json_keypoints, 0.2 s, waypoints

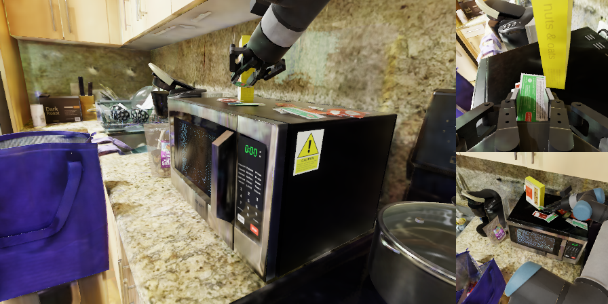R 804 -41 350, 30 77 -56, 86 -47 -19, 31. Camera 323 -449 349, 70 66 -28, 69 -72 3
{"arm": {"points": [767.8, -133.6, 417.6, 782.0, -29.1, 354.8, 826.0, -53.4, 345.2]}}

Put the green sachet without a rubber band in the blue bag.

{"arm": {"points": [764.5, -133.1, 416.1, 792.1, -35.2, 351.6, 809.4, -44.7, 347.8]}}
